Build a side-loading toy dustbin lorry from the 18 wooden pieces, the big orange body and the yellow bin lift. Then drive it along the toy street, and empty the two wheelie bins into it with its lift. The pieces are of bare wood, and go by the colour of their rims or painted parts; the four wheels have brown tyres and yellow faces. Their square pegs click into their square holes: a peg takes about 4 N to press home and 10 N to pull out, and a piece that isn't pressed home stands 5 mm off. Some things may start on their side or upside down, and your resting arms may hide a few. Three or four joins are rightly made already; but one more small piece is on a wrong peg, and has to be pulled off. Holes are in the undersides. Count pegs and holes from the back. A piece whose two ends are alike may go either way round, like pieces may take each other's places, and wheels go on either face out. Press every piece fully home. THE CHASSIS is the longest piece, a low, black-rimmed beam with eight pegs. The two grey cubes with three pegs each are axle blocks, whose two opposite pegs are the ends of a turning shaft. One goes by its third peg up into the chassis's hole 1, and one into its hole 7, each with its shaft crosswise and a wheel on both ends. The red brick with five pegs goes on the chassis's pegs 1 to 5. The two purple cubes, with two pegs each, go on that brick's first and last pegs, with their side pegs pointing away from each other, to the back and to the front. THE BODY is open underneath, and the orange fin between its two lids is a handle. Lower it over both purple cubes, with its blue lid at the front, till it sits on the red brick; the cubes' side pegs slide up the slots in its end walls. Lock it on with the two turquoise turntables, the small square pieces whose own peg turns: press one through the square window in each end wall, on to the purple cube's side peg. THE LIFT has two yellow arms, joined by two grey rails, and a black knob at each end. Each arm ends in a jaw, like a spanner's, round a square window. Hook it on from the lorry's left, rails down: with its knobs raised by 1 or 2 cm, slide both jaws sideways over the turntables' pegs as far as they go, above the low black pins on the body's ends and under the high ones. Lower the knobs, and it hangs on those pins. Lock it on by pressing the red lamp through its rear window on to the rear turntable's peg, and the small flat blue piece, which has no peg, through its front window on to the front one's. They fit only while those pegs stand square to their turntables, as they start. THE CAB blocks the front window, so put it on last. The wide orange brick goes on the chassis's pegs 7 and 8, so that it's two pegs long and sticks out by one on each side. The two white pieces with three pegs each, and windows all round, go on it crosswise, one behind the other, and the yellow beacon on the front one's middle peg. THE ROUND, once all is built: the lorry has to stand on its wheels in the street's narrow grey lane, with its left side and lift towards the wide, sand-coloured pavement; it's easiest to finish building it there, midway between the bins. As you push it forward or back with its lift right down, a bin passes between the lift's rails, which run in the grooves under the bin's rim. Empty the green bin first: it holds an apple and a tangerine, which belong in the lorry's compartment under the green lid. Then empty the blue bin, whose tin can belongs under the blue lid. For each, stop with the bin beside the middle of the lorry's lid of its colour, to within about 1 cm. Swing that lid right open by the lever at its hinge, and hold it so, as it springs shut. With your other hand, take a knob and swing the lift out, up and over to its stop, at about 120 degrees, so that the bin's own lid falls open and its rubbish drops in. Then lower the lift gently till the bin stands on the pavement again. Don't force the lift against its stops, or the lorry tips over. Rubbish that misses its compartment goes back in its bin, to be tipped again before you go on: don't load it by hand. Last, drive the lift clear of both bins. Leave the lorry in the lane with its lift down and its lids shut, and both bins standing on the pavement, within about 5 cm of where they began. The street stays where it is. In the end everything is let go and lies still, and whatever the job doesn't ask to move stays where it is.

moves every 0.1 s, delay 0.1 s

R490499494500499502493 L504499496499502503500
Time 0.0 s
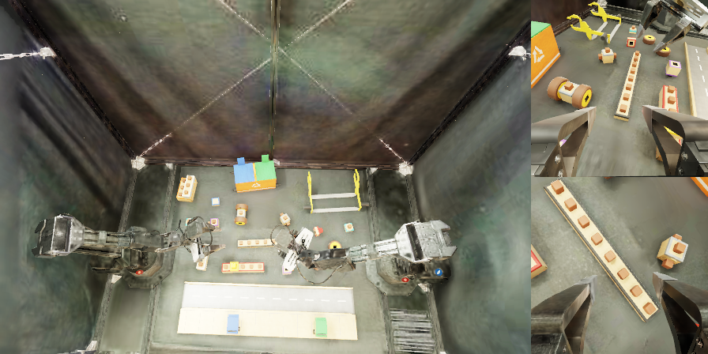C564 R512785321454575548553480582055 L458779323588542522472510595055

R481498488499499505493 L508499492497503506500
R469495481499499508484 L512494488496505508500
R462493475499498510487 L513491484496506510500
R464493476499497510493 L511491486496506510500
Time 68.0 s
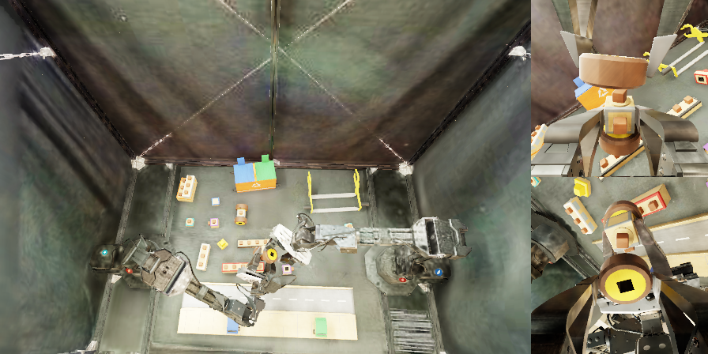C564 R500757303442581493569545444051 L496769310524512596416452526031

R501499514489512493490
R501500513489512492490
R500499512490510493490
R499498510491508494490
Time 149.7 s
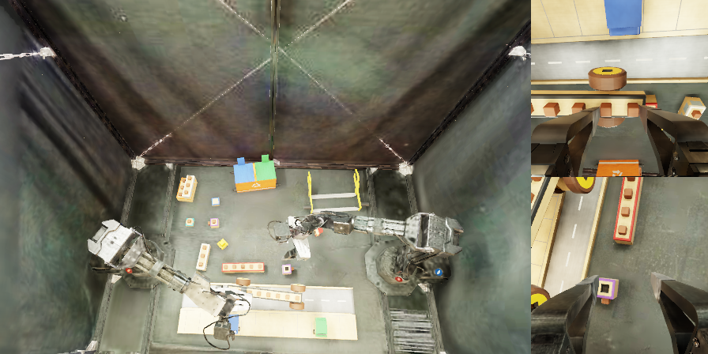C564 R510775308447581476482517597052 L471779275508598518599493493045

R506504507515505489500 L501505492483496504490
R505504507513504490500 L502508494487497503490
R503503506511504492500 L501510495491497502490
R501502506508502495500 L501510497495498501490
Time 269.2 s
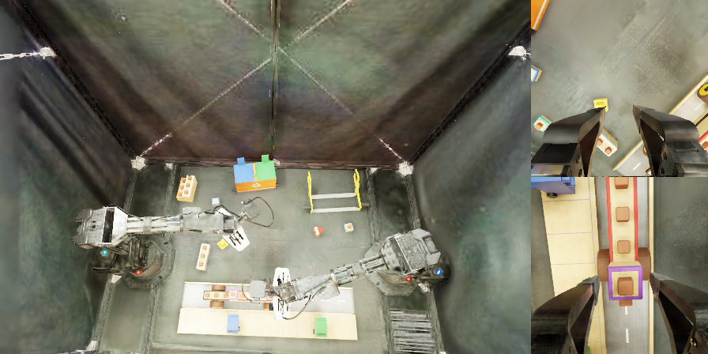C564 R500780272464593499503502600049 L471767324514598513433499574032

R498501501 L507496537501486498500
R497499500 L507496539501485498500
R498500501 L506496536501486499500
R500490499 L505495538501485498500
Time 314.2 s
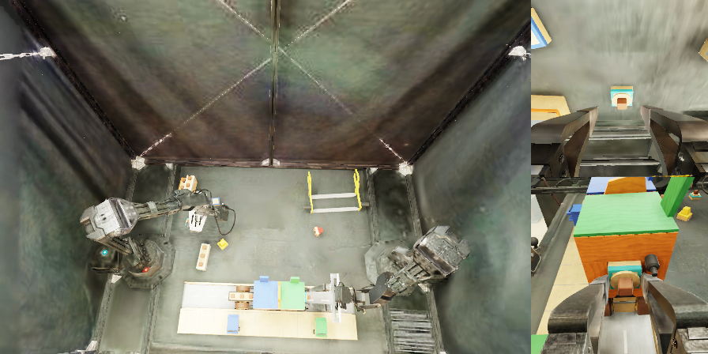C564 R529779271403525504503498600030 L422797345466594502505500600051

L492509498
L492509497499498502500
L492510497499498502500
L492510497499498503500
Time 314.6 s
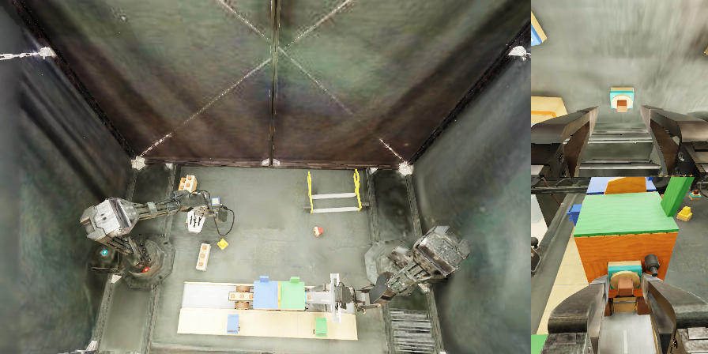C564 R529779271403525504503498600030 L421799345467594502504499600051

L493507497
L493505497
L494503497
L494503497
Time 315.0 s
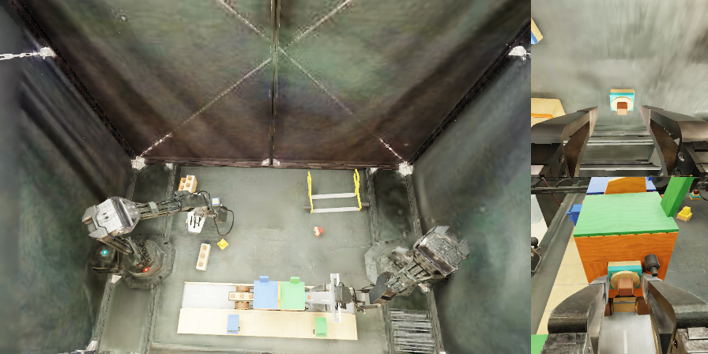C564 R529779271403525504503498600030 L420800345466594502504499600051

L495503497
L495503497
L494503497
L494503497
L495503497
L494503497
L495503497
L495503497
L495503497
L494504496
L495504496
L495503497
L494503496
L495503497
L495503497
L494503496
L494503496
L494503497
L495503497
L495503497
L494503497
L493507496
L491512496
L490515495498499502500
L490516495498500503500
L491512496498499502500
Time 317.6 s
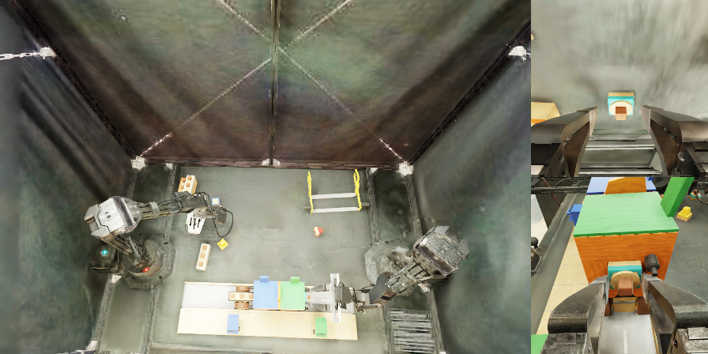C564 R529779271403525504503498600030 L419804345466594502504500600051

L493507496
L493504497499498502460
L493503496499499503460
L494503496498499502463
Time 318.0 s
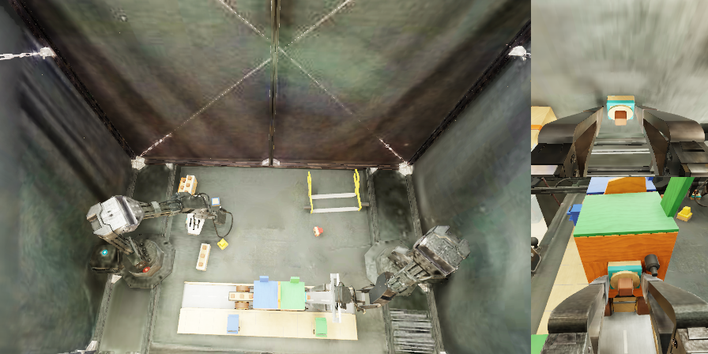C564 R529779271403525504503498600030 L419805345466594502504500600030

L494503496498499502471
L495503497499499502471
L494503496499499502471
L496490497
L499477498500500501490
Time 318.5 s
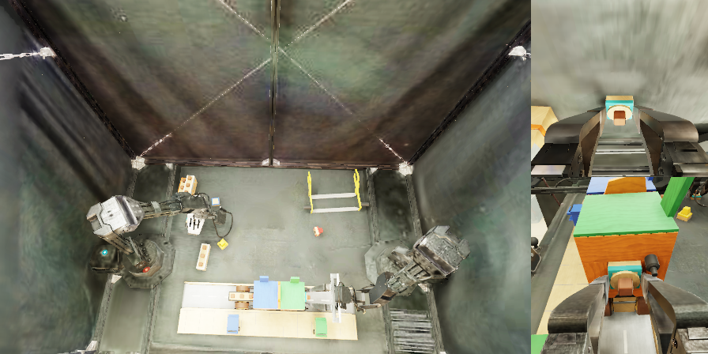C564 R529779271403525504503498600030 L418804345465594501504500600030

L500476500507499502490
L500483502513498502490
L502492503517499504490
L501497503519499505490
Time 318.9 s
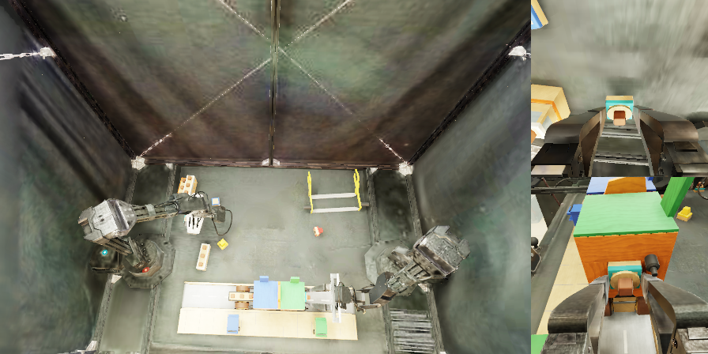C564 R529779271403525504503498600030 L419798346463592513501487599030

L501499504520499505490
L502499504520500504490
L505499503520501502490
L509497503520502499490
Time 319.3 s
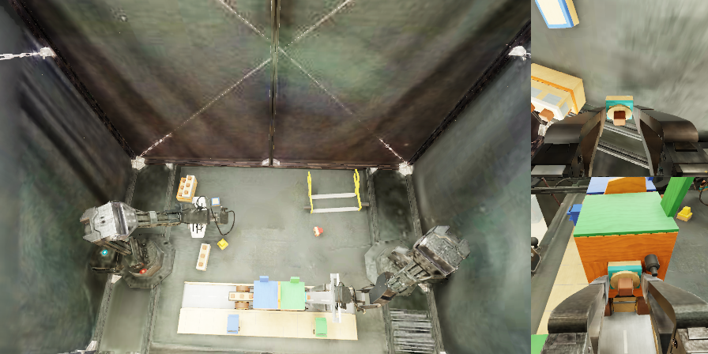C564 R529779271403525504503498600030 L421796349461585535498462592030

L510497502520503497490
L512496503520503496490
L514496502519503494490
L515496501519504493490
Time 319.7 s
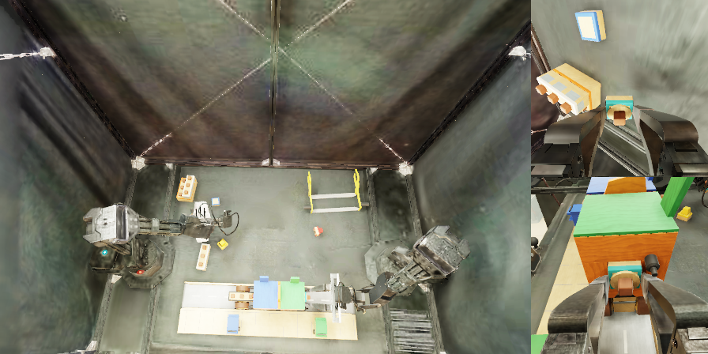C564 R529779271403525504503498600030 L427794350468577556495440580030

L518495498517505491490
L520494495516506489490
L522494493515507488490
L522494492514508487490
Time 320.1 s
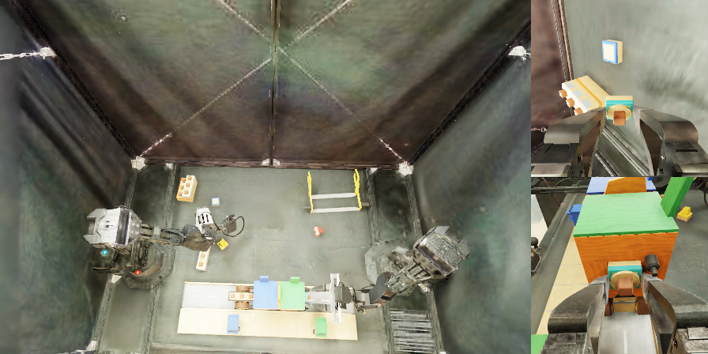C564 R529779271403525504503498600030 L436792349483568571488427567030

L522494491513508487490
L522495490512507486490
L523494487510508485490
L523495484509509484490
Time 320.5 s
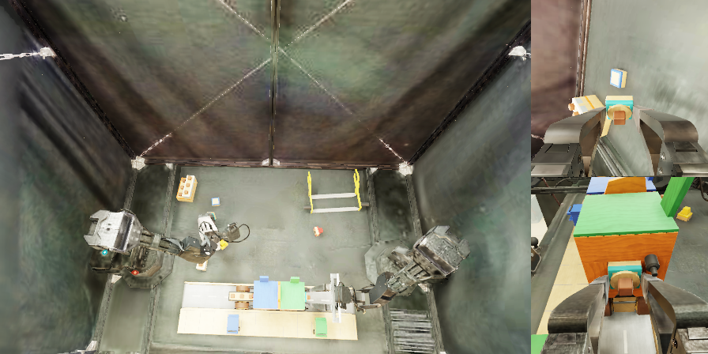C564 R529779271403525504503498600030 L445789345503559581477422558030

L523494481507510484490
L523495478505511484490
L523495476504511483490
L522495476503511483490
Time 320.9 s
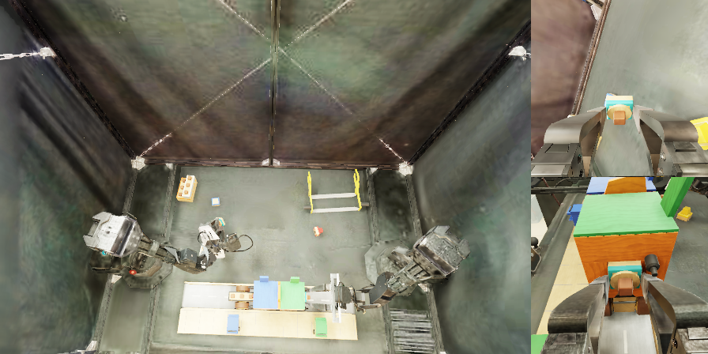C564 R529779271403525504503498600030 L455786338525551582465425557030

L522495474502512483490
L521496472501512484490
L518496469499512484490
L517497466497513484490
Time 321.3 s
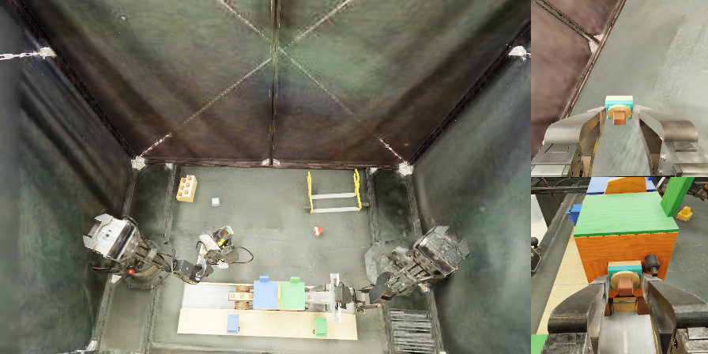C564 R529779271403525504503498600030 L464784328546543577456435562030

L514497464496514485490
L513499463495514486490
L513498462494514486490
L512498462495514486490
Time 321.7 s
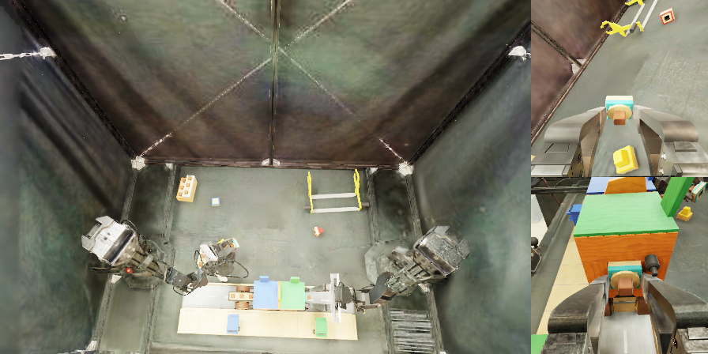C564 R529779271403525504503498600030 L470782315566537565455450574030

L510498461494514487490
L507499460493514488490
L504498458491515489490
L500499458490515490490
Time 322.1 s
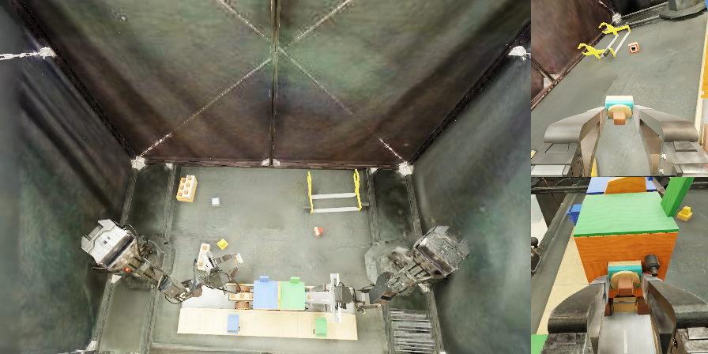C564 R529779271403525504503498600030 L474781300581532549461467586030

L498500472494510494490
L496501471493511495490
L495503468491512495490
L495503474494510496490
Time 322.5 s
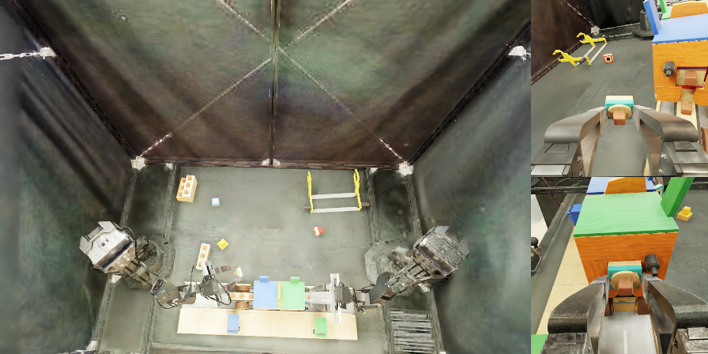C564 R529779271403525504503498600030 L474781289589529534471481594030

L496501472494510496490
L496501470492511495490
L495503474494510496490
L498502477495509496490
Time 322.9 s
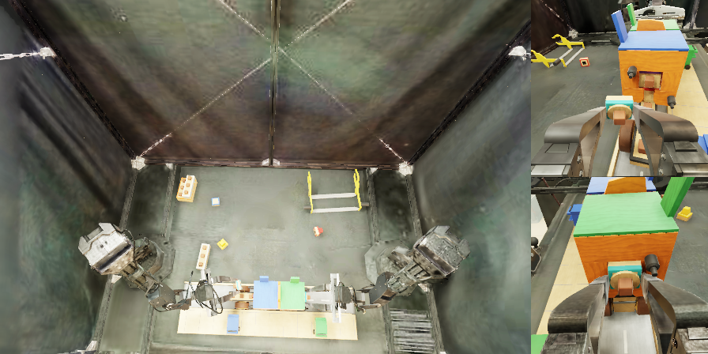C564 R529779271403525504503498600030 L473780278594527520481493598030

L501502480496507496490
L502501482496506496490
L502500484497506497490
L505499489498504498490
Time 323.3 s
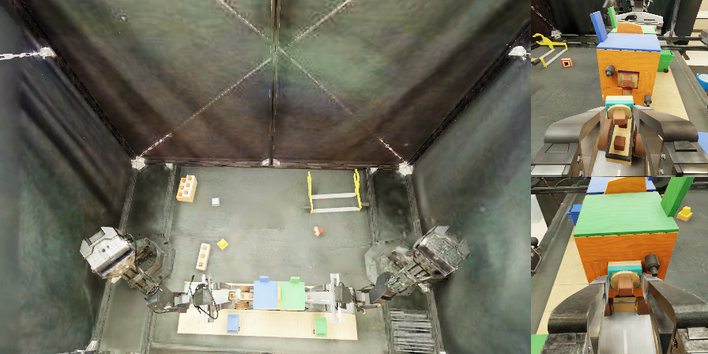C564 R529779271403525504503498600030 L474780272596524512488500599030

L507500493
L508499497
L509500500
L509500502500499499490
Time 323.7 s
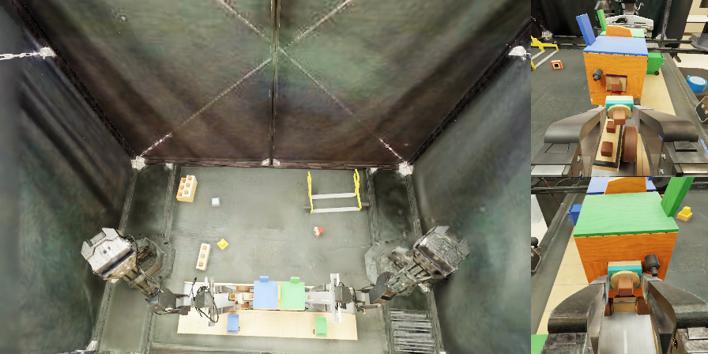C564 R529779271403525504503498600030 L477780270597524509491501600030

L510501501
L507500502
L504500502
L502500501
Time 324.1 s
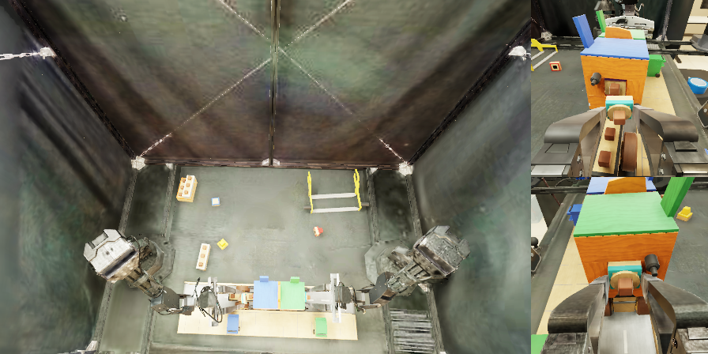C564 R529779271403525504503498600030 L479780270597523509490502600030

hold
L501500502
L501500502
L501500501
hold
L500501502
L500501503
L500500502
L500500503
hold
L500500502
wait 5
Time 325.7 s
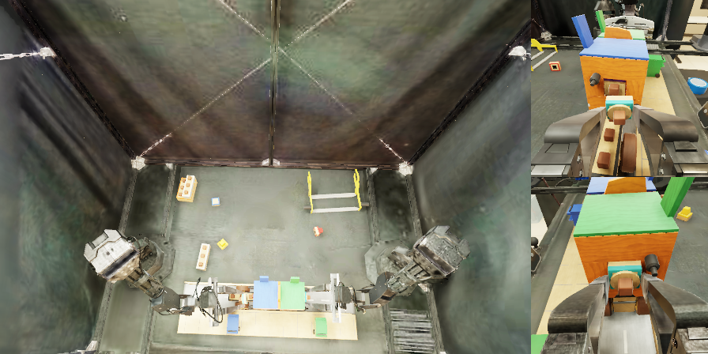C564 R529779271403525504503498600030 L479780270597523509490502600030

L500501502
hold
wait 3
L499501503501501500490
L499503505502502501490
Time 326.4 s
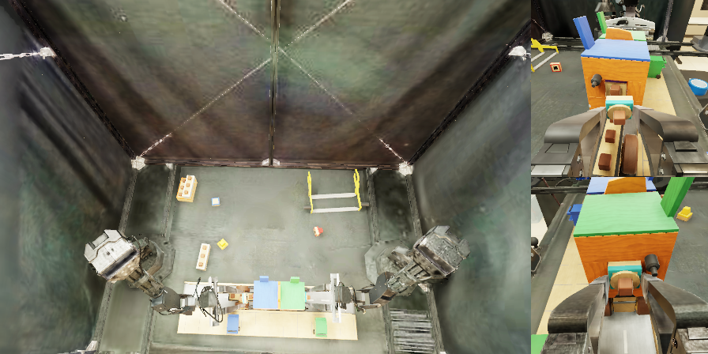C564 R529779271403525504503498600030 L479780270597522509490501600030

L503503505
L508503502
L508501500
L508500497
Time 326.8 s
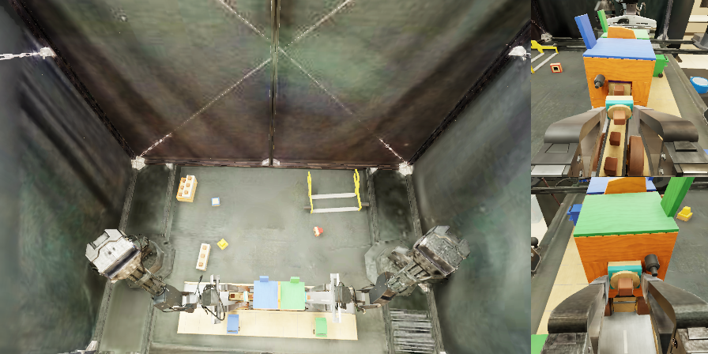C564 R529779271403525504503498600030 L481780272597523509491500600030

R498498500 L507499497
R497498501499501501490 L507498498500501499490
R496497499499500501490 L505497505500499499490
R497497496 L503497510499498499490
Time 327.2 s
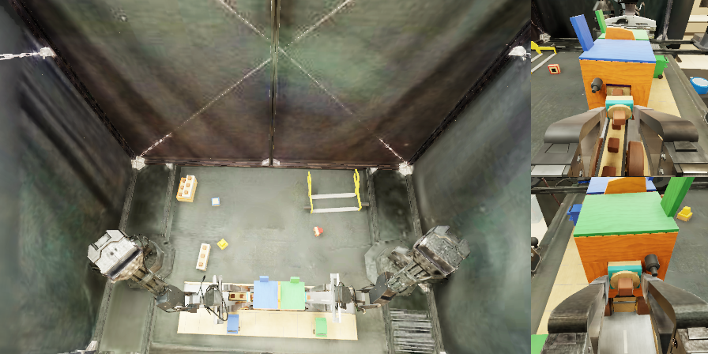C564 R529779271403525504503498600030 L483780272597523509491500600030

R497497496499499501490 L502498510499497499490
R498497495 L501497511500497499490
R498496495 L502496513
R498497495 L503494514500497499490
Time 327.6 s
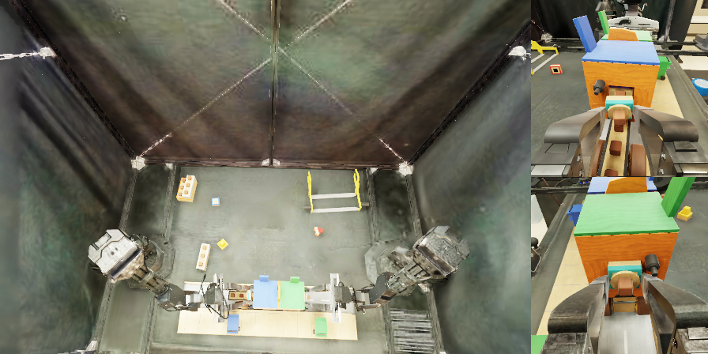C564 R529779271403525504504499600030 L483780273597523509491500600030

R498497496 L502495513499497499490
R498498495 L502494513499497499490
R498498496 L503492512499496499490
R498499496500499500490 L504489510499496498490
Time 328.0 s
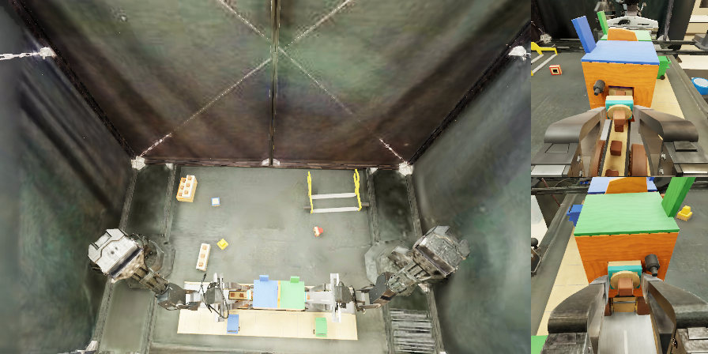C564 R529779271403525504504499600030 L483780273597523508492500600030

R498499496 L505488511499496497490
R498498496 L504491511499496498490
R498499497 L504489507499497497490
R498500499 L504486502498498497490
R498499499 L504487503499498497490
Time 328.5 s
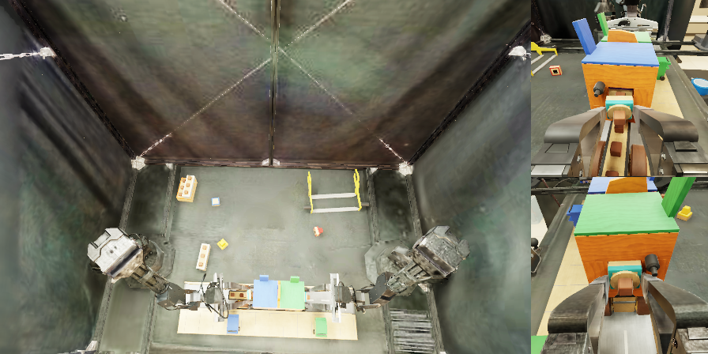C564 R529779271403525504504499600030 L483780273597523508492500600030

L504489504499498498490
R498500500501500500490 L505488501499499497490
R499499501 L504489498499500497490
L504489497
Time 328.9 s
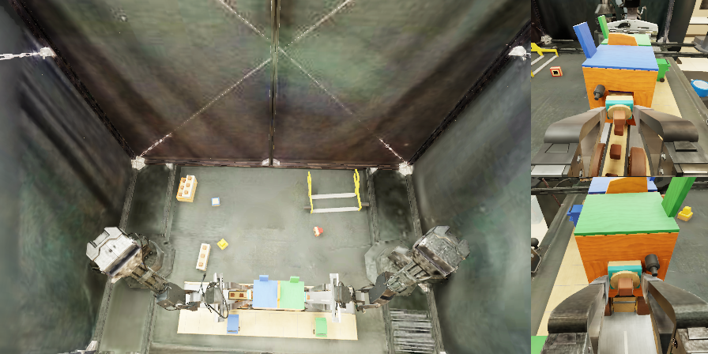C564 R529779271403525503503499600030 L483779273597522508491500600030

L503489497
R499500501 L504491500
R499500500 L505492502500499498490
L505491502
L505491502
R498498500 L503495502499503503490
R498498500500500501490 L502498503499507508490
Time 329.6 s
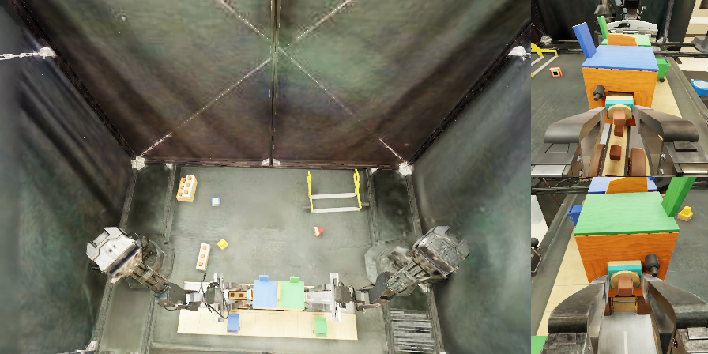C564 R529779271403525503503498600030 L484779273597524507492500600030

R498497501 L502498501500506511490
R498497501 L502496498500505512490
R498497500 L501499499499505505490
R498497500 L500502501499507498490
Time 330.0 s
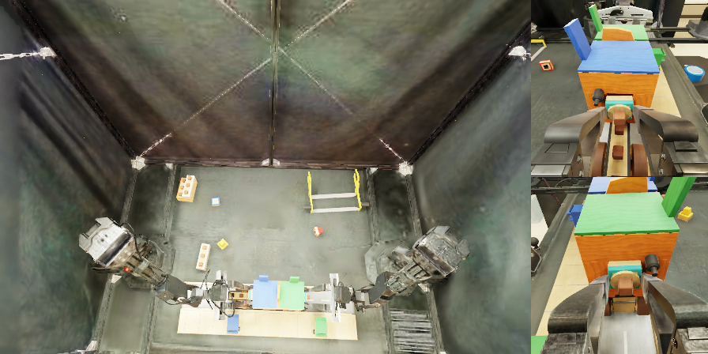C564 R529779271403525503503498600030 L485779273594535500500500600030

R498497500 L499503501500507495490
R498497501 L500501499502504498490
R499498500 L500498497502500501490
R499498500 L501496496500498502490
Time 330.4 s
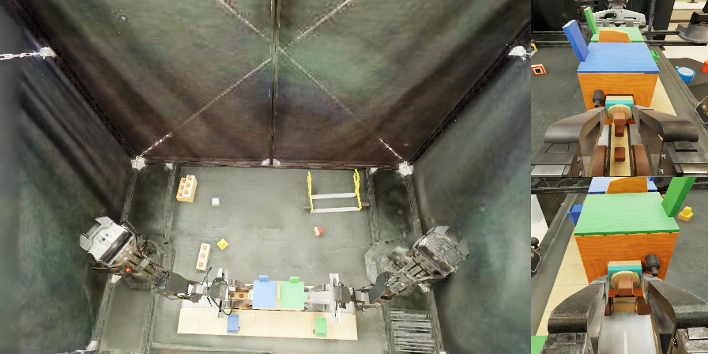C564 R529779271403525503503498600030 L485779273595532496504500600030

R498498501 L501496496
R498497500 L501497496
R498497499 L501496496
R498497501 L501497497
